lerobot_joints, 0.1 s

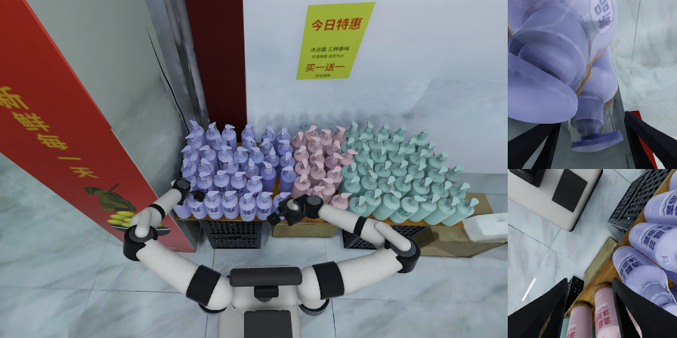R joints -84 73 -83 -136 5 21 -69, 293 -118 240, -7 12 -99, 87 50 0, 48. L joints -91 57 -100 -90 -9 17 -64, 434 374 197, 7 39 -92, -97 22 2, 68. Camera -126 30 1308, 53 -1 -85, -2 -100 0
{"right_j1.pos": -84.1, "right_j2.pos": 73.3, "right_j3.pos": -83.4, "right_j4.pos": -136.1, "right_j5.pos": 4.9, "right_j6.pos": 20.9, "right_j7.pos": -68.8, "right_grip.pos": 53, "left_j1.pos": -90.7, "left_j2.pos": 57.2, "left_j3.pos": -99.8, "left_j4.pos": -90.2, "left_j5.pos": -9.4, "left_j6.pos": 17.1, "left_j7.pos": -63.5, "left_grip.pos": 76}

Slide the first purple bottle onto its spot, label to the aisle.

{"right_j1.pos": -84.1, "right_j2.pos": 73.3, "right_j3.pos": -83.4, "right_j4.pos": -136.1, "right_j5.pos": 4.9, "right_j6.pos": 20.9, "right_j7.pos": -68.8, "right_grip.pos": 54, "left_j1.pos": -91.6, "left_j2.pos": 60.8, "left_j3.pos": -101.0, "left_j4.pos": -88.9, "left_j5.pos": -18.6, "left_j6.pos": -1.8, "left_j7.pos": -55.6, "left_grip.pos": 64}
